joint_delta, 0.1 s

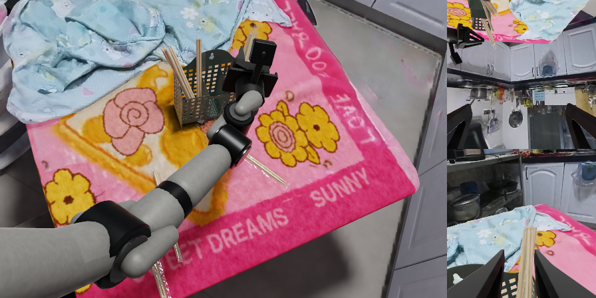R joints -25 -5 -21 -52 13 -9 -37, 639 103 186, 54 84 -9, 83 -55 -7, 28. L joints 47 72 125 -141 11 -69 -75, 274 258 450, 78 3 -62, -2 100 1, 89. Camera 226 -291 788, 35 32 -88, 84 -52 15

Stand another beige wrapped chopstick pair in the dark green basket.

R500500500500500500500501 L500500500500500500500499
